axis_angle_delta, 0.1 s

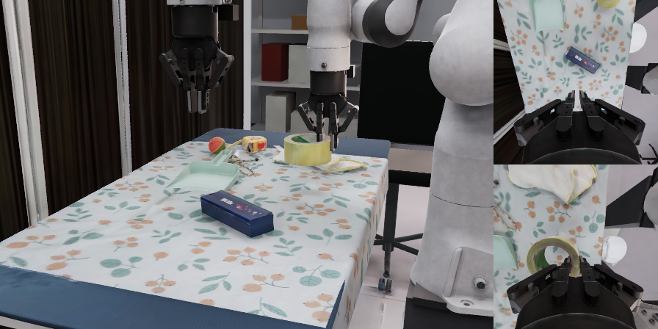R 289 -73 118, -3 -2 -100, -100 -7 3, 16. L 441 238 246, -1 0 -100, -100 -1 1, 12. Camera 15 1061 406, 36 -89 -28, -93 -38 0

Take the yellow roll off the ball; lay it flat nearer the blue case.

right position: -1.1 1.6 -2.4; rotation: 0.41 -0.83 -0.37 2.3; gripper: 0.0
left position: 0.0 0.0 0.0; rotation: 0.77 0.31 0.56 0.1
